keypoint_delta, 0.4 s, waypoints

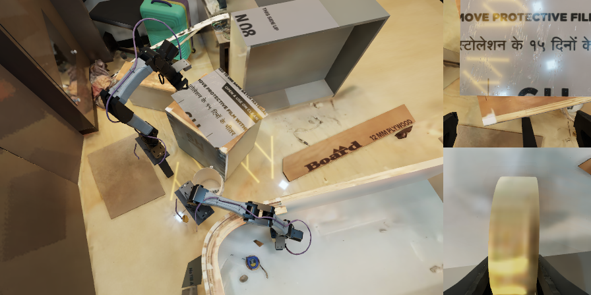R 335 1455 136, 4 100 6, -100 4 -3, 29. L -202 864 786, 34 90 28, 62 1 -78, 90. Camera 1559, 0 90 44, 100 0 0

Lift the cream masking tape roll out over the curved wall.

R509445497477500495536498498 L512507493499494516517493498
